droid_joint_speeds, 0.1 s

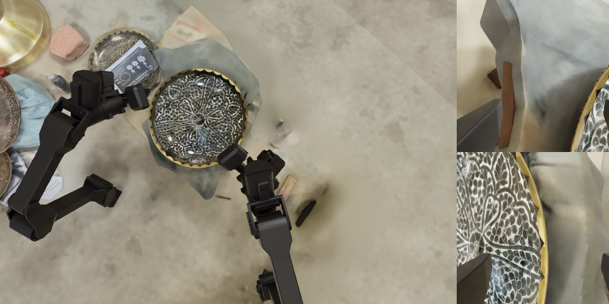R joints 42 75 78 -41 -1 59, 284 -52 309, 58 54 -61, -4 -73 -69, 62. L joints 0 62 71 -50 10 -39, 307 280 305, 75 -18 -63, 30 -77 56, 58. Camera 113 -98 1113, 19 10 -98, 46 -89 0

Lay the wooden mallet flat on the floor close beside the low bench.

[-0.67, -0.15, 0.36, -0.67, -0.89, -0.40, 0.27, 0.45, 0.07, 0.45, -0.40, -0.01, 0.26, 0.38]
